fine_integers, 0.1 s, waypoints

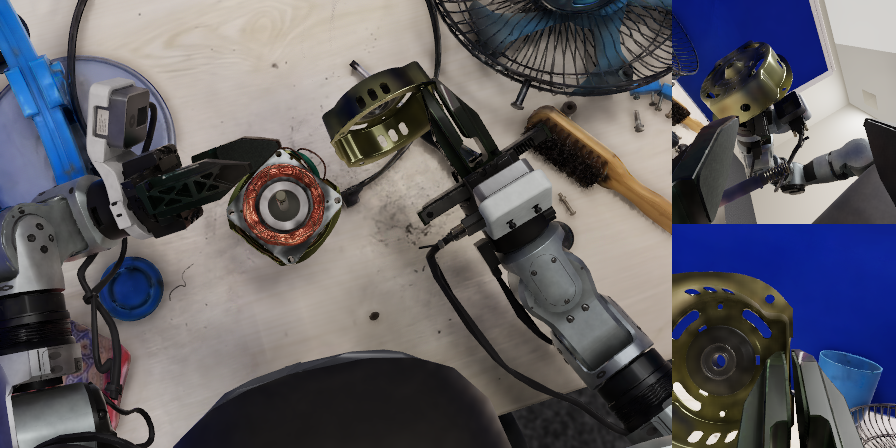R 294 -119 175, 89 33 31, 29 -94 17, 2. L 276 25 184, -2 -94 35, -42 32 85, 72. Camera 113 5 709, 19 -5 -98, -25 -97 0
29428,-11940,17541,-17071,-4641,-24208,229,27568,2547,18429,11920,-2757,3665,7181

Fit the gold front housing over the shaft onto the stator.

28977,-10275,20626,-13731,-6497,-26205,0,27638,2489,18529,11856,-2851,3709,7216
